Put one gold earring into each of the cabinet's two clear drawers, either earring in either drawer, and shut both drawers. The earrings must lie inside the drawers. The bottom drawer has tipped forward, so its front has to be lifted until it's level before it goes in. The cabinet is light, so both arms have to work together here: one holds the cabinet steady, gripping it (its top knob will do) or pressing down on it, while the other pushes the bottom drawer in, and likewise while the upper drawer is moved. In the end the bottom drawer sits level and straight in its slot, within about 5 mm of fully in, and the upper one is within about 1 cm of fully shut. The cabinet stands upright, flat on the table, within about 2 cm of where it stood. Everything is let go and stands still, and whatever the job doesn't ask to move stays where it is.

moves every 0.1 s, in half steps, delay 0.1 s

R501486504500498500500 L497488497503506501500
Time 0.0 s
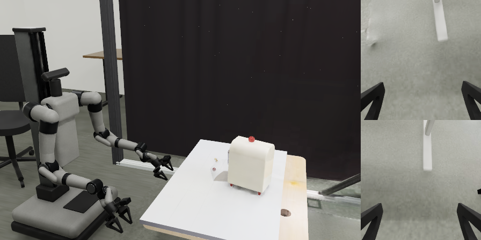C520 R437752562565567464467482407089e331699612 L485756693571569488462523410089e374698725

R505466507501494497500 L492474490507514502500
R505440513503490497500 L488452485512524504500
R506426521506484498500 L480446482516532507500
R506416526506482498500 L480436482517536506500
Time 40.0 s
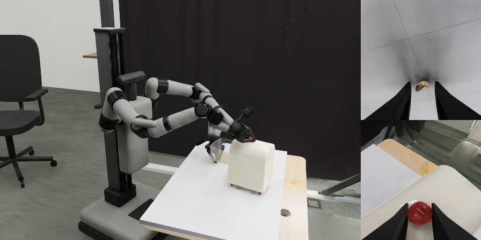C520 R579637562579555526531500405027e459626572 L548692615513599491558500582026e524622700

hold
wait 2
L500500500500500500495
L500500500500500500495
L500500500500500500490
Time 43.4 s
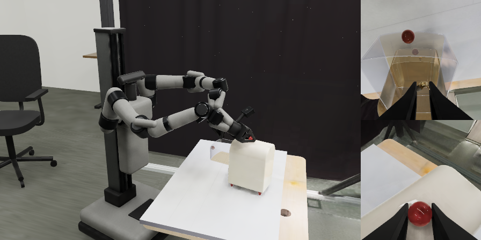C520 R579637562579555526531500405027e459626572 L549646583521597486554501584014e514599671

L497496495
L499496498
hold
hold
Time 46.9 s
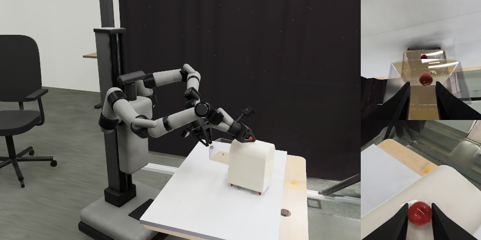C520 R579637562579555526531500405027e459626572 L536655585549581467556501583029e512593688

L537524484
L547508472
L555500464
L559502462
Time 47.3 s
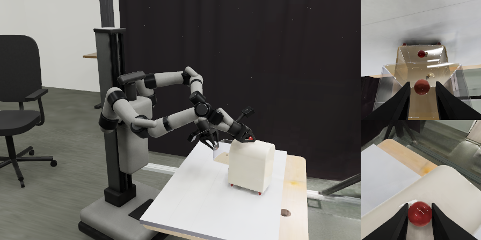C520 R579637562579555526531500405027e459626572 L547657579549581468555500584029e514598682

L557506463
L546508468e514530464
L536508475e511528470
L526510485
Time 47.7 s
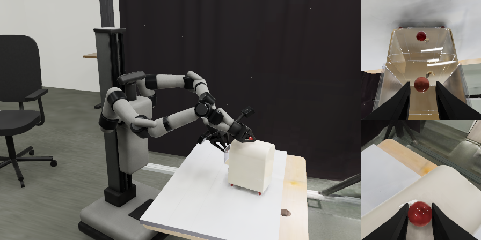C520 R579637562579555526531500405027e459626572 L555657574549581467555501584029e516601676

L522508490
L511506495
L503504498
L489498508
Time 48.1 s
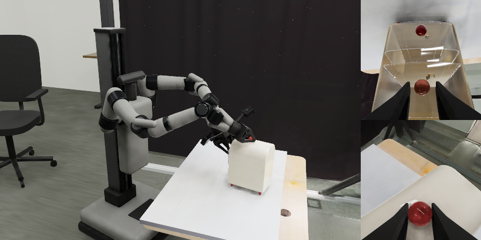C520 R579637561579555526531500405027e459626572 L558658572549581468555500584029e516603675

L478492518
L459480529500500500526
L454470539500498500526
L468474532502498499516
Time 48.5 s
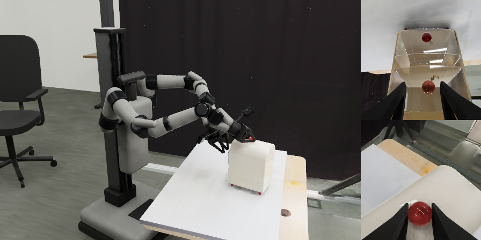C520 R579637561579555526531500405027e459626572 L548654576547581465557502582054e515600679

R500498500500500500517 L479482526502498499517
R500498500500500500517 L481488528502496499515
R500492500500500500525 L486496522503496501509
R497486499499500498514 L497494509
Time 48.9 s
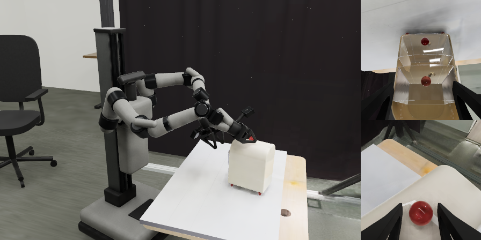C520 R579637561579555526531500405047e459626572 L544652579548581466557501582069e514597683

R488476496499500498514 L503500505
R479474490500500500507 L503502505
R471468486503502501516 L503500505
R469466487502500499513 L503502505
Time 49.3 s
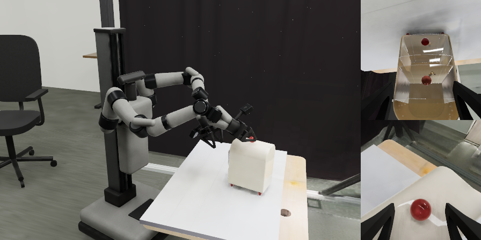C520 R575632560580555526531499405069e457625570 L544652579548581467556501583069e514596684

R473468489500500500508 L504500502
R479476490 L504500502
R481478494
R485482496502500499507
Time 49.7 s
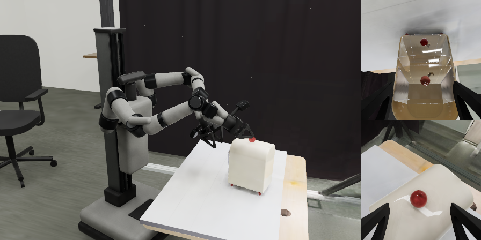C520 R572628559580555525531499405074e454623569 L545652579548581467556501583069e514596684

R487486495502500499507
R487486495502500499505
R487488495
R487488495
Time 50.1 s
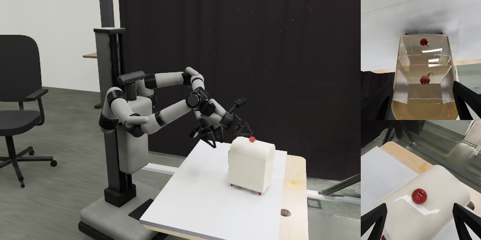C520 R570626558580554525531498405079e453623568 L545652580548581467556501583069e514596684

R491494497
R494494499
R497496502
R497496502
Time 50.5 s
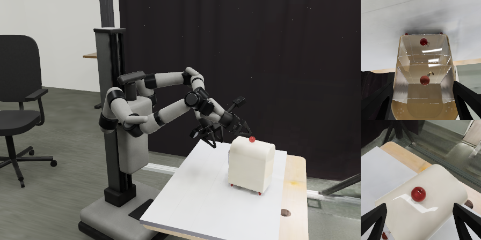C520 R569625558580554526531499405079e452623567 L545652580548581467556501583069e514596684

R498496501
R497498499
hold
hold
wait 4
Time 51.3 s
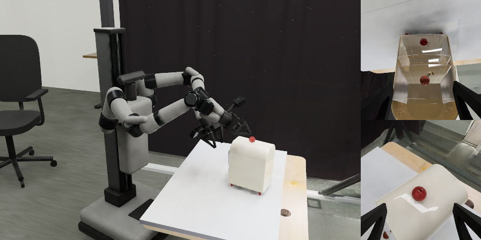C520 R569625558580554526531499405079e452623567 L545652580548581467556501583069e514596684

hold
hold
hold
hold
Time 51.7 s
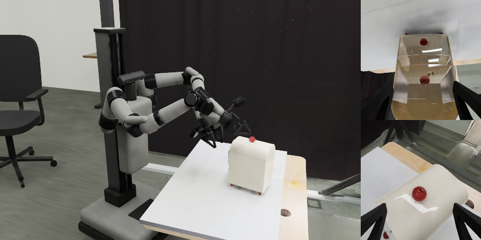C520 R569625558580554526531499405079e452623567 L545652580548581467556501583069e514596684

hold
hold
hold
hold
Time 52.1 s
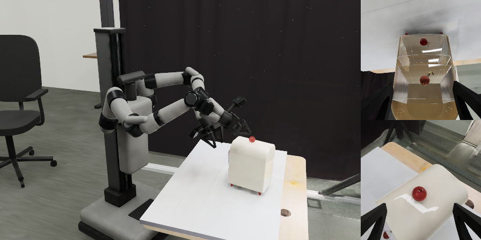C520 R569625558580554526531499405079e452623567 L545652580548581467556501583069e514596684

done
